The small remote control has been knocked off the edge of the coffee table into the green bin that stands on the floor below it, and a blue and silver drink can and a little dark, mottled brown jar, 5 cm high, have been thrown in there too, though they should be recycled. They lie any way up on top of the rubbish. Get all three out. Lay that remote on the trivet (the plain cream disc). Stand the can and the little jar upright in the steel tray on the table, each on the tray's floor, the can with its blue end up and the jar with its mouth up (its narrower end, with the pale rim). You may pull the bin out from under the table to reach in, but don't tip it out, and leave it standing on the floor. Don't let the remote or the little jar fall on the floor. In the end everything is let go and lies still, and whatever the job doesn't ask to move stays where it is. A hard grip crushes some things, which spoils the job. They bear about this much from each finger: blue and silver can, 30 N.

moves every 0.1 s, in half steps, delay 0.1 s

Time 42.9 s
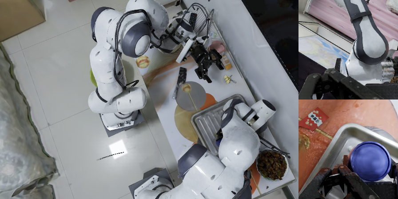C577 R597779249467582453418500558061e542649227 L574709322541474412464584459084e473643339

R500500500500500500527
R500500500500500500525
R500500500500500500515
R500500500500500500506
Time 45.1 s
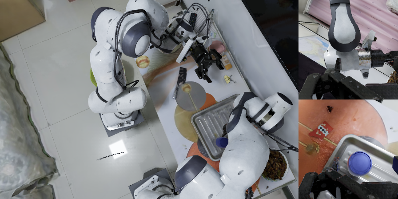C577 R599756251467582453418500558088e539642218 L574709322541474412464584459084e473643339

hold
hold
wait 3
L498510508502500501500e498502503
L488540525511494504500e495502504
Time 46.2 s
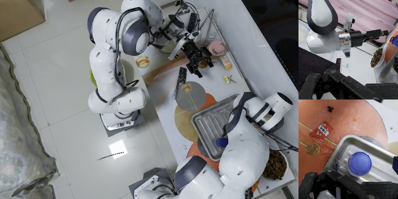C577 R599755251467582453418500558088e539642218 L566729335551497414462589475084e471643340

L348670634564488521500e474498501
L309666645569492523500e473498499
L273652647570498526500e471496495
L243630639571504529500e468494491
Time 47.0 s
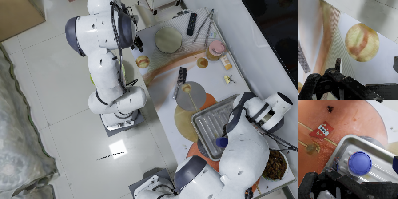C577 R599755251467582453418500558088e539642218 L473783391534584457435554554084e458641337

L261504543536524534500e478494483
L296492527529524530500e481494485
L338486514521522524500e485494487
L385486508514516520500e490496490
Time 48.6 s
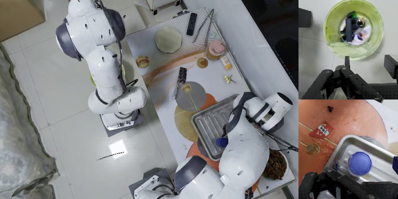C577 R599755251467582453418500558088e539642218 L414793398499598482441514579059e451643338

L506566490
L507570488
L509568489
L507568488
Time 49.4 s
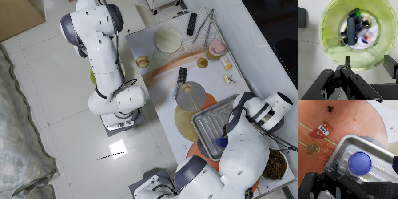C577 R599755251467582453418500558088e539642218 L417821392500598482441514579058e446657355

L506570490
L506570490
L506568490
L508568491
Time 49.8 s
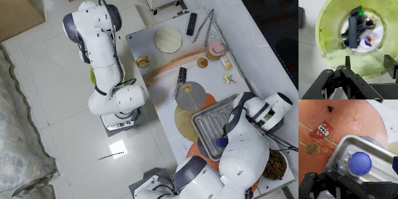C577 R599755251467582453418500558088e539642218 L418835389500598482441514580058e443668363

L508568491
L506570490
L505570491
L505568491
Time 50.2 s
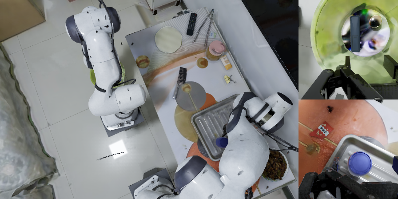C577 R599755251467582453418500558088e539642218 L419849386500598482441514580058e440680369

L505568491
L502570492
L499570493
L499570493
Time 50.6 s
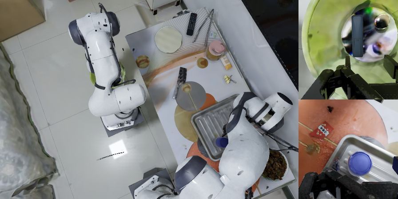C577 R599755251467582453418500558088e539642218 L420863383500598482441514580058e438693373

L499570493
L501564494
L500554496
L499542497
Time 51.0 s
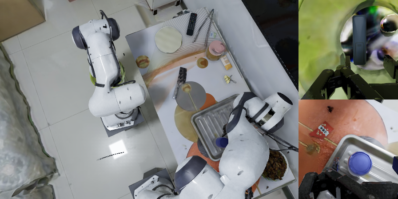C577 R599755251467582453418500558088e539642218 L420877381500598482441514579058e436706374

L500522500
L502520501
L503520499
L501524498
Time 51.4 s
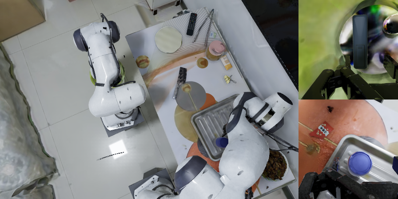C577 R599755251467582453418500558088e539642218 L420882380500598482441514580058e435711374

L501522498
L500514500
L500514500
L500516500
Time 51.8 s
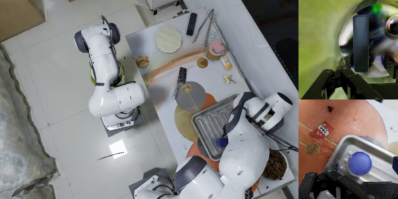C577 R599755251467582453418500558088e539642218 L420886379500598482441514580058e435715374

L502518501
L502510501
L502504501
hold
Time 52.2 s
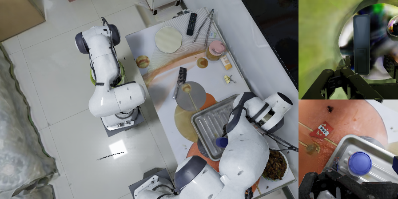C577 R599755251467582453418500558088e539642218 L420888379500598482441514580058e435718374

hold
L499522497
L497542494
L496556491
L499546495
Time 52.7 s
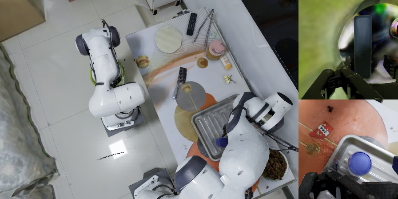C577 R599755251467582453418500558088e539642218 L420893378500598482441514579058e434722373

L498532499
L500516500
L499516497
L499516497
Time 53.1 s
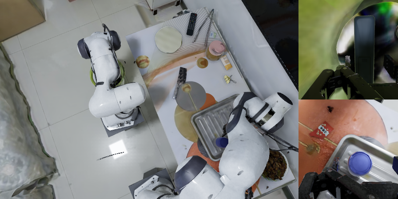C577 R599755251467582453418500558088e539642218 L419899377500598483441514579058e434729372

L498520499
L499518497
L501516498
L501516498
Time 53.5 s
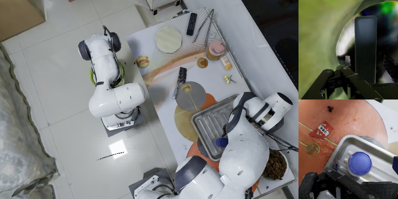C577 R599755251467582453418500558088e539642218 L419902376500599483441514580058e434732371

L501516498
L500510500
hold
hold
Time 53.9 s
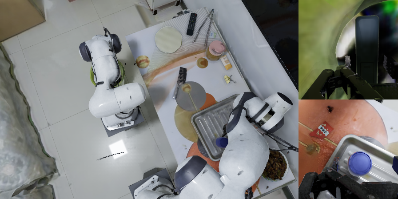C577 R599755251467582453418500558088e539642218 L420904376500599483441514580058e434734371

hold
hold
L498500499500498500460
L500500500500498500460
L500500500500500500460
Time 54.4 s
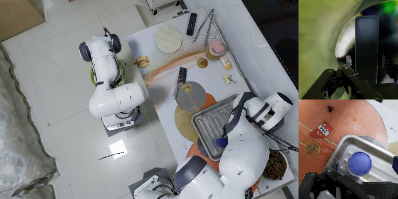C577 R599755251467582453418500558088e539642218 L419904376500598483440514579049e434734371

L502500501500500500460
L500500500500500500463
L500500500500500500463
L500500500500500500463
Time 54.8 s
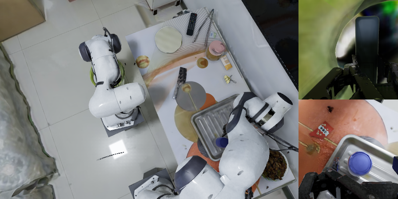C577 R599755251467582453418500558088e539642218 L419904376500598483441514579038e434733371

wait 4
L501480503
L500460504
L501424510
L502406513
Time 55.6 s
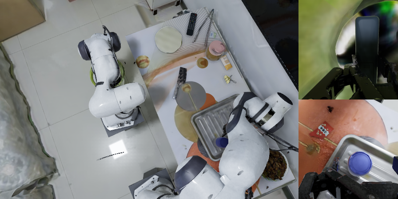C577 R599755251467582453418500558088e539642218 L419899377500599483441514579037e434728372

L504392516
L504386516
L503382515
L501380514
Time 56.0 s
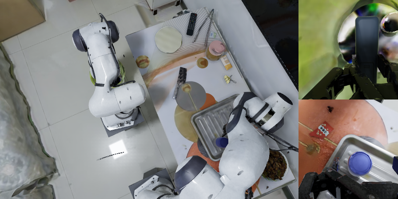C577 R599755251467582453418500558088e539642218 L420878382500599483441514579037e435707374

L498382512
L497384514
L494384515
L495384518
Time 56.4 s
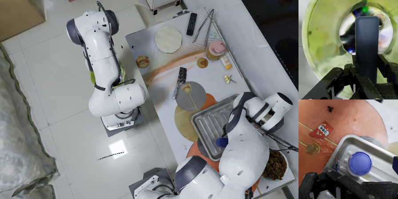C577 R599755251467582453418500558088e539642218 L419854386500599483441514579037e438684370

L493384517
L490386517
L488386516
L488386516
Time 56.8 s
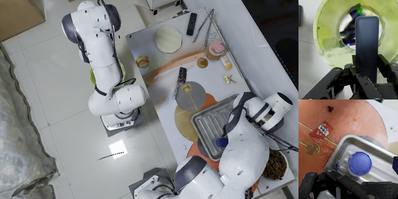C577 R599755251467582453418500558088e539642218 L418833391500599483441514579037e443666362

L488386516
L487388518
L487388518
L487388518
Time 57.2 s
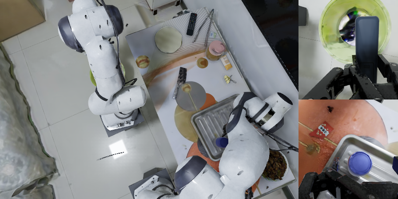C577 R599755251467582453418500558088e539642218 L415807396500599483441514579037e448649347

L489388519
L487388518
L492434509
L497482498
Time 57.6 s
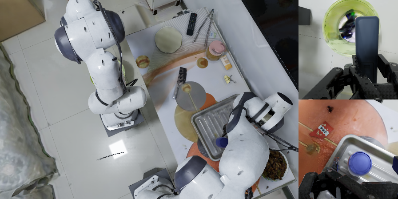C577 R599755251467582453418500558088e539642218 L413784401500599483441514579037e451640334

L500514496
L500508500
L499496502
hold
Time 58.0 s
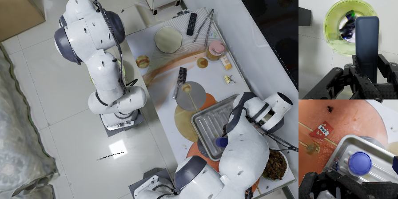C577 R599755251467582453418500558088e539642218 L413784401500599483441514579037e451640333

hold
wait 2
L541498528499510502490e511504509
L656496594497536501490e541512533
L815494650496564502490e584524555
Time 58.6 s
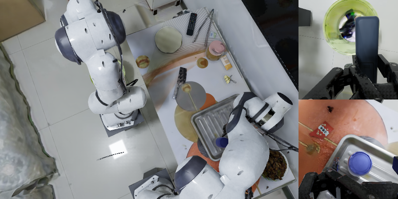C577 R599755251467582453418500558088e539642218 L419783405499599483447514584037e453640334

L736500602498542503490e564522546
L775500558498544503490e573526537
L832488512499566497490e582524521
L811488504500546500490e580522518
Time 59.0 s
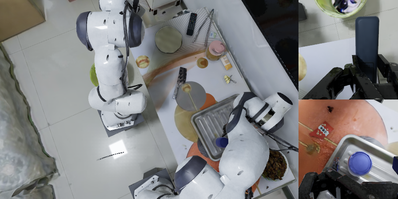C577 R599755251467582453418500558088e539642218 L479782424492598484486514598037e467644341

L754496458501532503490e575522510
L612496481500528496490e523512508
L610492473500516496490e524508502
L542498483
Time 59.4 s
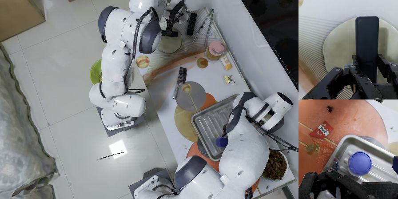C577 R599755251467582453418500558088e539642218 L529780417488599487511514598037e481647343

L471506518
L485504510
L516502493
L509502496
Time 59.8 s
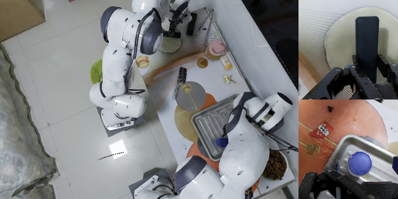C577 R599755251467582453418500558088e539642218 L530780417488598487512514598037e482648343

L494502506
L495502504
L505500499
L504500500
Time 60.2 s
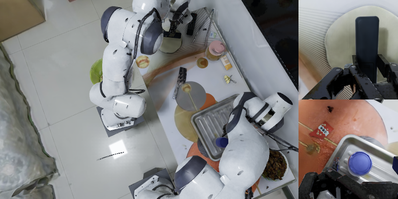C577 R599755251467582453418500558088e539642218 L530780417488598487512514598037e482648343

hold
hold
hold
hold
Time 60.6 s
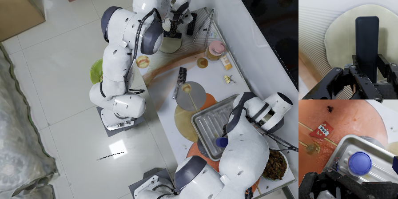C577 R599755251467582453418500558088e539642218 L530780417488599487511514598037e482648343

hold
L496522500
L493540501
L493548501
L497524501
L499512502
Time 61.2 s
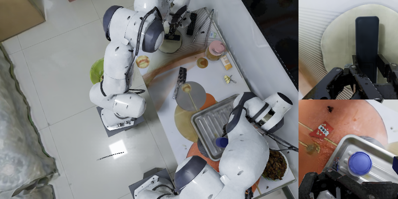C577 R599755251467582453418500558088e539642218 L529787417488598487512515598037e483651346

L500514500
L498522499
L500522500
L499514502
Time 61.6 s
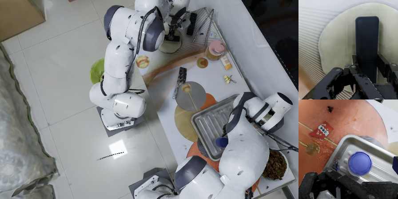C577 R599755251467582453418500558088e539642218 L529790417488598487512515598037e484652348

L500514500
L499516502
L499516502
L499508502
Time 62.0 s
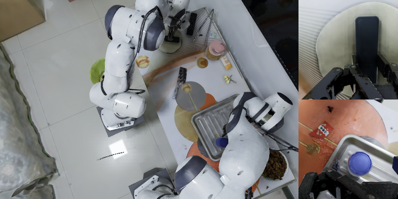C577 R599755251467582453418500558088e539642218 L529793417488598487512514598037e484653349

hold
hold
hold
L500500500500500500527
L500500500500500500527
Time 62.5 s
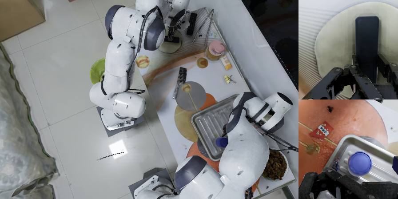C577 R599755251467582453418500558088e539642218 L529794417488598487511514598037e484654349

L500500500500500500527
L500500500500500500518
L501500498500500500509
hold
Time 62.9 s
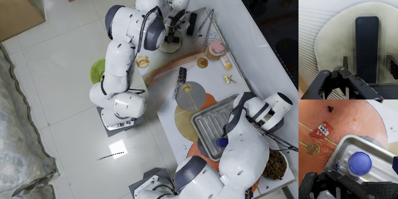C577 R599755251467582453418500558088e539642218 L529794417488598487511514598064e484653349

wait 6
L502470501
L502442501
L502404501
L501392498
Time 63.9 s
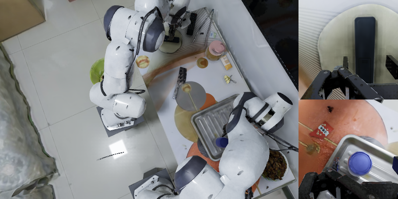C577 R599755251467582453418500558088e539642218 L529786418488599488511513598064e483651346

L501436498
L501484498
L503516499
L502508501
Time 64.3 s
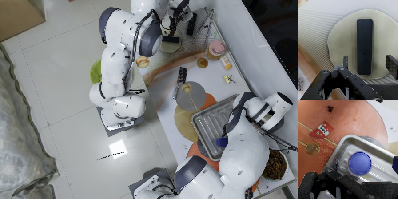C577 R599755251467582453418500558088e539642218 L529775417488598487511514598064e481646341

L499494502
hold
hold
hold
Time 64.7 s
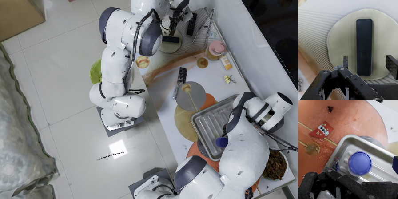C577 R599755251467582453418500558088e539642218 L529775418488598487511514598064e481646341

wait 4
L462506515502498501500e492498502
L355522549507490504500e467492502
L211540568513484510500e432484498
L285528538510490506500e448486494
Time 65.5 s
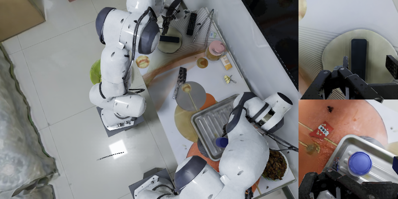C577 R599755251467582453418500558088e539642218 L519777422487598488508513599064e479646342

L253524502510490506500e441482482
L193524454510482510500e432478470
L222522459509486508500e433482476
L257522414510490503500e435482465
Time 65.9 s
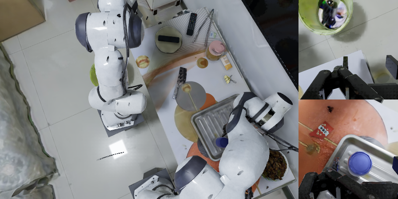C577 R599755251467582453418500558088e539642218 L448784423481598494493505600064e464642339

L312516381505486507500e457484462
L325514396502488504500e456486468
L371506403508494498500e462486462
L459502447502494501500e490492481
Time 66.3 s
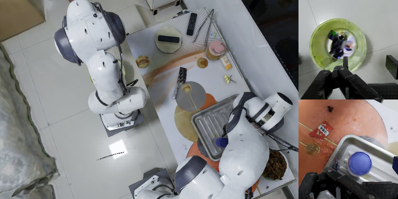C577 R599755251467582453418500558088e539642218 L408788402480598496485501599064e451639332

L459506456e491496488
L483498486
L512496507
L508498502
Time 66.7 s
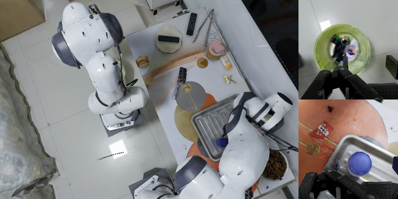C577 R599755251467582453418500558088e539642218 L403788396479598496483500599064e450639330

L497498498
hold
hold
hold
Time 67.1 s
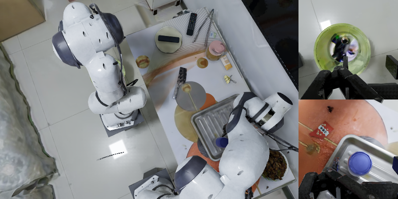C577 R599755251467582453418500558088e538642218 L403788396479598496483501598064e450639331

R499480511512508495477 L503528495
R495460520524516491477 L506556490
R493444521532520488480 L506576490
R488450516529522489490 L506572494
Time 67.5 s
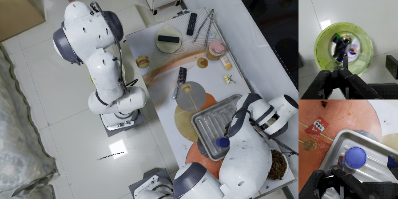C577 R599750255467588465423497564070e536639212 L404795394480598496483501599064e450641335

R492462523527522493500 L506564494
R492460526526520494500 L504566493
R493454524528522495500 L504570493
R490452522530522496500 L504570493
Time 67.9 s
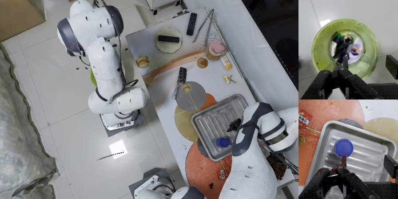C577 R598740260468594488434487574065e531634198 L405809392480598496483501599064e448649347

R490454522530522501500 L506568494
R492456523529522502500 L504568493
R493456524529522502500 L504570493
R491454525528522504500 L505570491
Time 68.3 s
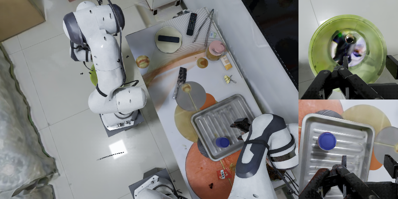C577 R596730265468594514447470579065e526632186 L406823390480598496483501599064e448660358

R489452524528522507500 L507570492
R493452524527522509500 L506568494
R493456524527520509500 L506570494
R492454523528520511500 L507570492
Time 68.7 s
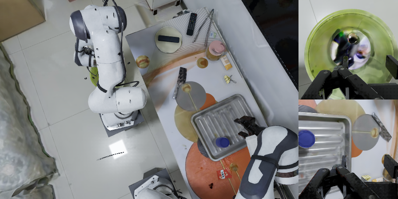C577 R595719270467587538462451579065e522631177 L408837387479598496483501599064e448673367

R492454523527520513500 L506572494
R493454521528518516500 L505570496
R491454525528516516500 L502570497
R492452523527516518500 L500572496
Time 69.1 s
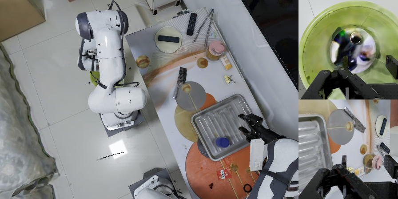C577 R594709275465573559478433571065e520632171 L408851385479598496483501599064e448687373

R492452523526516519500 L495572497
R492452523526514519500 L491572500
R492454523525512521500 L486570501
R492454523527512522500 L486570501
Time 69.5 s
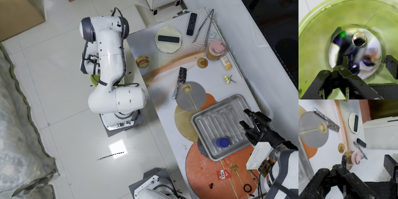C577 R593698280463555575496419558065e519632167 L407865384479598496483501599064e447701376

R495474513515506513500 L488566500
R495496504 L493558501
R497502501 L495546501
L496526502
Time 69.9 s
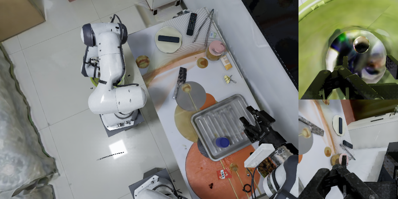C577 R592694282462545581505414550065e519633166 L405877384479598496483501599064e444713377

L497522501
L498522499
L498526499
L498524499
